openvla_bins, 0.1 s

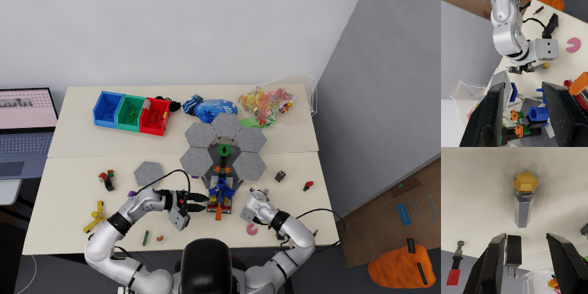R 157 192 1081, 28 6 96, -81 -52 27, 36. L -50 173 862, 90 13 41, -34 80 49, 32. Camera 1102, 1 -47 -88

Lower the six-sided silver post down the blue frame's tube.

128 129 129 127 128 128 112 126 128 128 128 128 126 103
